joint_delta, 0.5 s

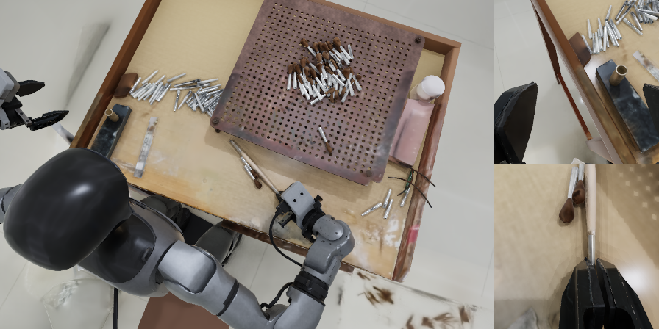R joints 11 -73 -16 -4 40 8 73, 212 -230 13, 26 72 -64, 93 -36 -2, 4. L joints 40 64 106 -36 -62 84 -57, 162 285 139, 77 -29 -57, -34 -94 1, 80. Camera 87 -193 749, 21 9 -97, 44 -90 1

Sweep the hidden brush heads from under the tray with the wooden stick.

R460586441471400579565496
